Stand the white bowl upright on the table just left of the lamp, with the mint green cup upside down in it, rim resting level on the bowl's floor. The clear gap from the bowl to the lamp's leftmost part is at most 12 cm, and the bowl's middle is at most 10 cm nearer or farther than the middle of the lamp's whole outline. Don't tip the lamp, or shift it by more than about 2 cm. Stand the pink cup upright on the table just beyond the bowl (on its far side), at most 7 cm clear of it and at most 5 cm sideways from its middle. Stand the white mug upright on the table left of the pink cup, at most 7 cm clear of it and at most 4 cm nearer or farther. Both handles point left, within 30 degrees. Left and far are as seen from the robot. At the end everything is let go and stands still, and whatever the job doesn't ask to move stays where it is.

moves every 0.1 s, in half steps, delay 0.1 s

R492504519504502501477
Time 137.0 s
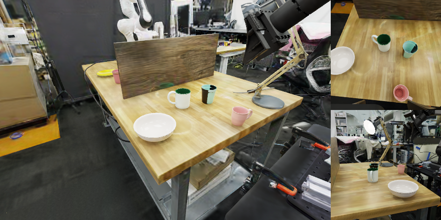C530 R565531375455569556578501562073

R487508536508504502477
R474530574508508500488
R464558604507512498509
R463590629504518493500
R467602636503520490500
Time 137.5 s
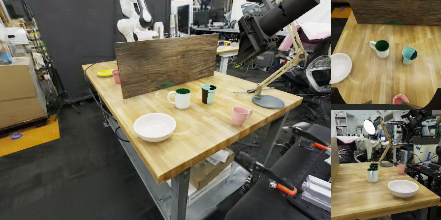C530 R560536384455567559580501561050

R466596640507520492500
R465590644509520492500
R465588642509520492500
R469592639507520492500
R476590622504520493500
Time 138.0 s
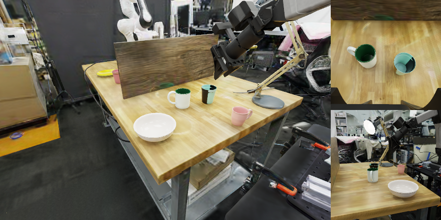C530 R551557411466570562585495552050

R481588605502518492500
R493568571502514494500
R498552549499512496500
R505536526499510496500
R507528519499508498500
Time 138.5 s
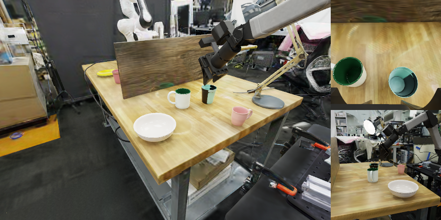C530 R547566424471570565588492548050

R512532510497508497500
R513536506495506496500
R513536506495506496500
R513536506495506496500
R511532505495506496500
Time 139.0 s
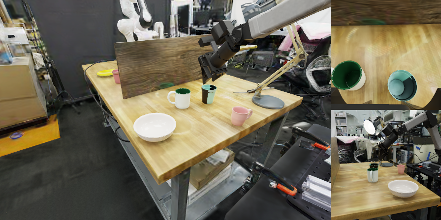C530 R547567425471570566588492547050

R508524502497504497500
R502510501
hold
hold
hold
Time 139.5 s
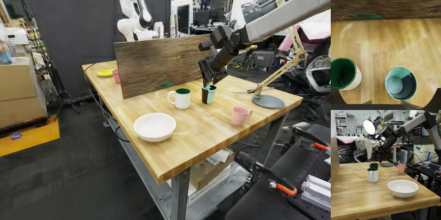C530 R548570426474571565589492545050

R497502503
R493504508
R487510523499498498500
R483516537
R481524542499498498500
R487534536497500497500
R494544525
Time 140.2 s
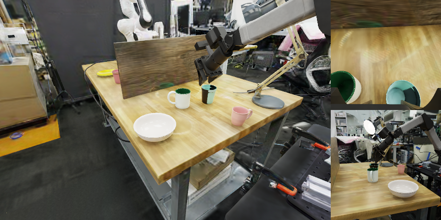C530 R544572434472568568589492544050

R498550520495498496500
R503550511495498496500
R503544509
R502534509
R497526510
